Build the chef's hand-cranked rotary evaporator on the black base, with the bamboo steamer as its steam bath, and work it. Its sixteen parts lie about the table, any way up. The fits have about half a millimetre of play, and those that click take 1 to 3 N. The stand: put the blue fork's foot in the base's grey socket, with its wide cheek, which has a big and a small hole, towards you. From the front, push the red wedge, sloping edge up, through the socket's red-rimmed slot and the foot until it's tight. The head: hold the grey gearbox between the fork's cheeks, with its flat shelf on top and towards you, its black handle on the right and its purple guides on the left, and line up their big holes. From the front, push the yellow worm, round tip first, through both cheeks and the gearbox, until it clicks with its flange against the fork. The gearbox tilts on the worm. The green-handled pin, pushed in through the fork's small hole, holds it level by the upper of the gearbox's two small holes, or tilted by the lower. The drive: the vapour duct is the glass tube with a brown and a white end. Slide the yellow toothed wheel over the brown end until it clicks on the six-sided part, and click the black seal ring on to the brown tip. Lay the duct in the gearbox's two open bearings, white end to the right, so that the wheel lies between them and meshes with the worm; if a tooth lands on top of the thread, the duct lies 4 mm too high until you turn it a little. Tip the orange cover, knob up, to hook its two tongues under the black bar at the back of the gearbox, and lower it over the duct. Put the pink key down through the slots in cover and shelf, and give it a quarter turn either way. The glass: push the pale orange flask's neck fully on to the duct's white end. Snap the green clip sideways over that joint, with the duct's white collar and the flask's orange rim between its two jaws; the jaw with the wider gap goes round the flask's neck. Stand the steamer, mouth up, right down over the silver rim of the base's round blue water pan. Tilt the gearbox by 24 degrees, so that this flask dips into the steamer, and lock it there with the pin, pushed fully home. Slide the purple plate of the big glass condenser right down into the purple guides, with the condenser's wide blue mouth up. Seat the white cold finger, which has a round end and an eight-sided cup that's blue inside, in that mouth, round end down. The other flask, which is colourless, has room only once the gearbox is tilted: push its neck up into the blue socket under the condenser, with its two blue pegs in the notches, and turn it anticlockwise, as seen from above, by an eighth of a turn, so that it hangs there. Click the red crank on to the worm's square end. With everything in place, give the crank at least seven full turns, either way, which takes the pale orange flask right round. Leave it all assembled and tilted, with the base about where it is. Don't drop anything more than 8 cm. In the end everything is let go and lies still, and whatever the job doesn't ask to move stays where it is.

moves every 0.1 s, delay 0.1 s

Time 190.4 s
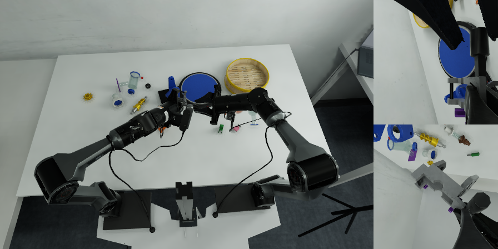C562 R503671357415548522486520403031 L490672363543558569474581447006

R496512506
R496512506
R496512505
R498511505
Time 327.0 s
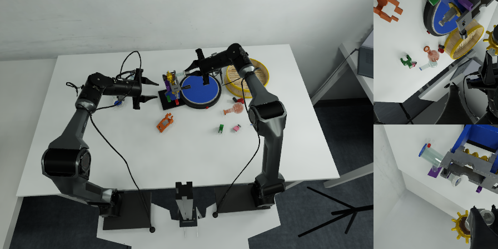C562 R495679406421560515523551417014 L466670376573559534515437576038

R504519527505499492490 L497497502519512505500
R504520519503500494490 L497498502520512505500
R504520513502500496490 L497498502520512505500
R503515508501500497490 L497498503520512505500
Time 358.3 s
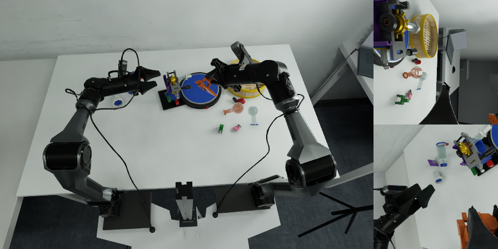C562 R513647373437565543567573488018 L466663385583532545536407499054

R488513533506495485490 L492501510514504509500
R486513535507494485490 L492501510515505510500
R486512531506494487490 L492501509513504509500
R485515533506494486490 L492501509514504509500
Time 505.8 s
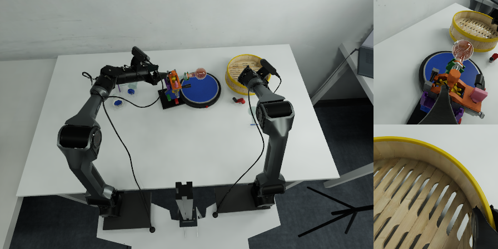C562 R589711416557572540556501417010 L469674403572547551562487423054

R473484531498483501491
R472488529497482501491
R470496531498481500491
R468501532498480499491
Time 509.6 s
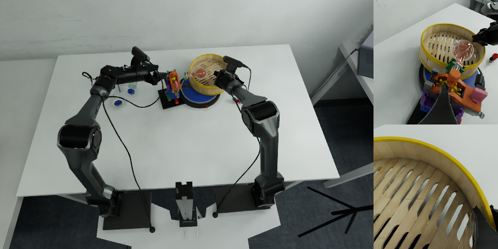C562 R547713424531571563589502454010 L469674403572547551562487423054

R482497478499502499491
R484497479499503499491
R491497484
R493497486
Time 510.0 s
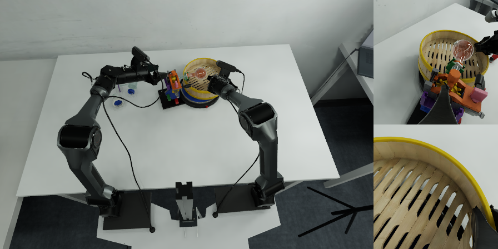C562 R541713418531571563589502454010 L469674403572547551562487423054

R495496487
R495496488
R496496489
R497496490
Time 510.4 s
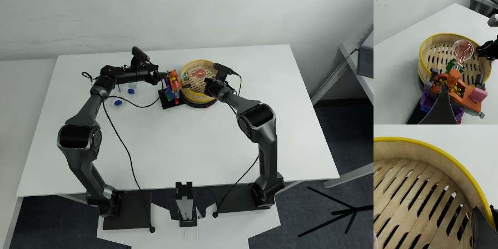C562 R538713415531571563588502453010 L469674403572547551562487423054

R498497490
R498497490
R498497490
R500497492
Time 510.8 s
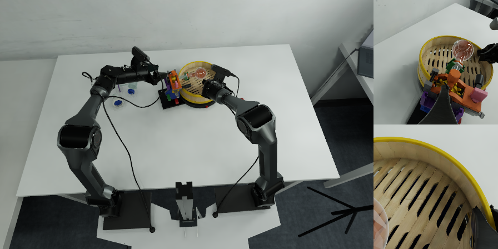C562 R535713413531571563589502454010 L469674403572547551562487423054

R502497494
R503497496
R503497496
R503497497
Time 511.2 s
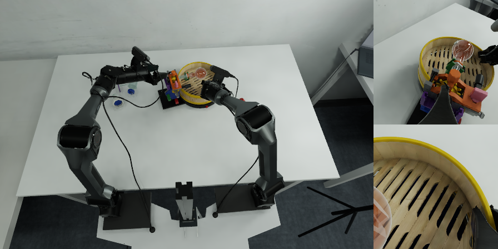C562 R535713412532571563588502453010 L469674403572547551562487423054

R503497498
R503497500
R502498500
hold
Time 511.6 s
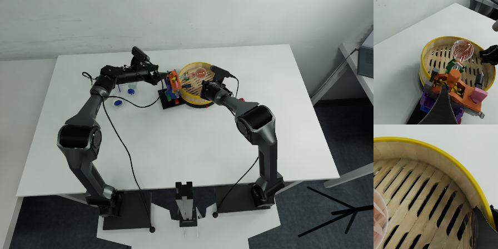C562 R536712411533571562588501452010 L469674403572547551562487423054

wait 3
R500502501
R501505501
R501507501
R500509501
R499509501
R499509502
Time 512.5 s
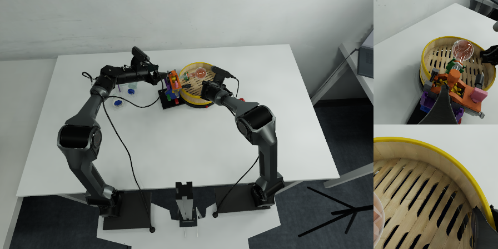C562 R536712411534571562587501451010 L469674403572547551562487423054

R499508502
R499508502
R498508502
R498508502
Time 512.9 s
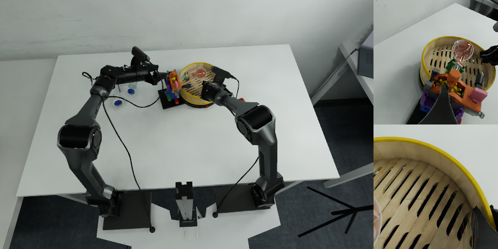C562 R536713411534570562587501451010 L469674403572547551562487423054

R498507502
R498507502
R499505501
R499503501
hold
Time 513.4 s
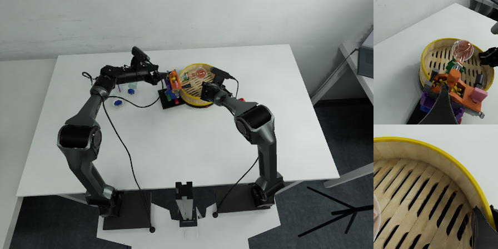C562 R536714411534571562588501452010 L469674403572547551562487423054

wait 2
R500501500500500501514
R501501500500500501513
R501501500500500500510
R502501499
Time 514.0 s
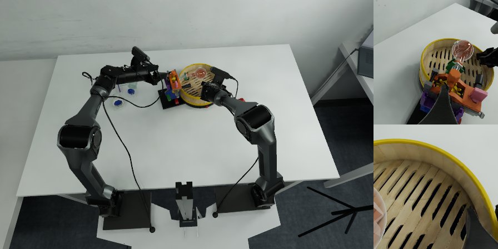C562 R535714412531571563588504452021 L469674403572547551562487423054

R503501498
R503501498
R500498494
R497494491
R492484482
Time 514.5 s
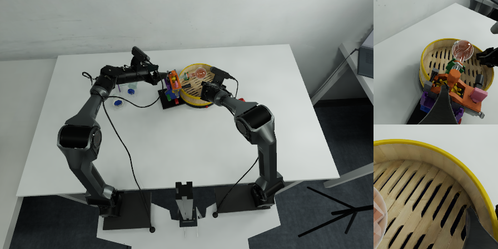C562 R535714411533570563588502452021 L469674403572547551562487423054

R487475475
R488480480
R493490487
R497499493
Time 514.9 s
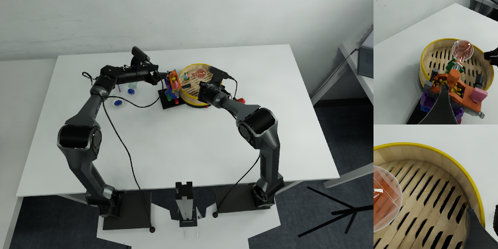C562 R532707406533570564588503452021 L469674403572547551562487423054

R500501496
R499501496
R499501496
R499500497
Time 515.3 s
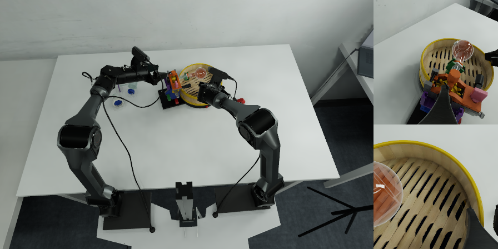C562 R532707406533570563588502452021 L469674403572547551562487423054

hold
hold
hold
hold
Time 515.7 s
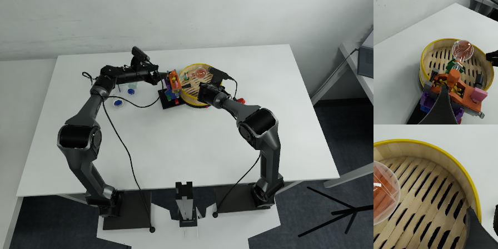C562 R532707405533570563588502452021 L469674403572547551562487423054

R500496499499502504508 L499504500497499498474
R499492498498505507508 L497509499493497497474
R494485496497508513500 L496516498487495494485
R491480495497510518500 L496523497482494492500
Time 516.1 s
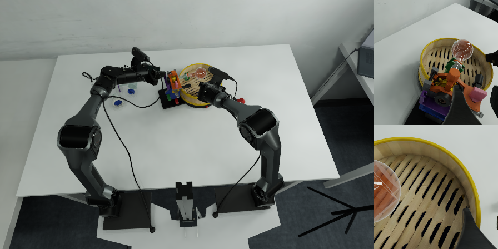C562 R531706404532573560586505449029 L469675402572547550563484424030

R487483494496510521500 L496526496479494490500
R484488494495510522500 L496526495478494490500
R480494495495509523500 L496525494478494490500
R478497496496508523500 L496524493478494490500
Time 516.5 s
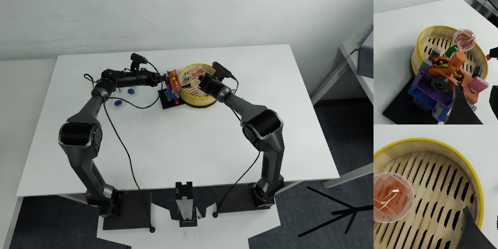C562 R526701401519584552576521438029 L468683401574550545566460436029

R477497497496508523500 L497523493478493490500
R475495498497508523500 L497522493479493490500
R474492500497508523500 L497522492479493490500
R473489502498508524500 L497521492479494491500
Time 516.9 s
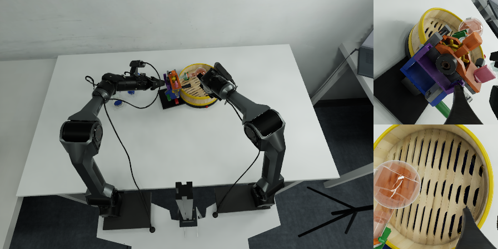C562 R520702398504590543563531429029 L467690399576551540565440453029

R473487503499508524500 L497520492480494491500
R473485504499508524500 L497519492480494491500
R473483505499507523500 L497518492481494491500
R474481506499507522500 L497517492481494492500
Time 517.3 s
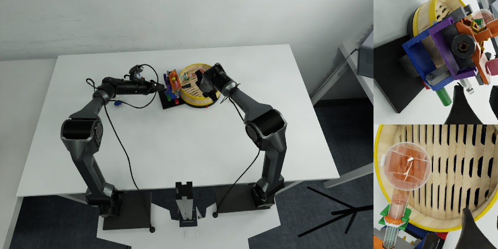C562 R511699397486591539548540422029 L466696397578552536562426472029

R476480506500507520500 L497516492482494492500
R479480507500506519500 L497515492482495492500
R486484507501505514500 L498510494488497494500
R488485507502504512500 L498509494489497495500
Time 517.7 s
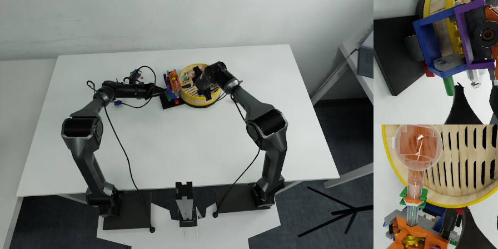C562 R505695396472589536536545418029 L466700395580551532557418489029

R489485507502504511500 L498509494489497495500
R490486508502504510500 L499508495490497496500
R491486508502504509500 L499508495490497496500
R492486508502503508500 L498508495491498496500
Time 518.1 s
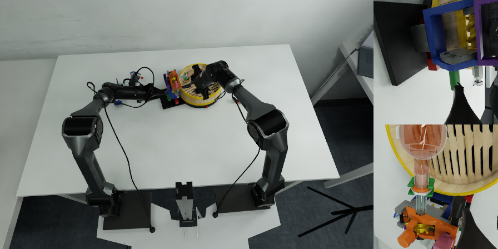C562 R502692396465587536530546417029 L465702394580551530554416499029

R493487508502503508500 L498508494490498495500
R495489508502503507500 L499506495493498496500
R497492507502503505500 L499506495492498496500
R499493507503502503500 L499507495491498496500
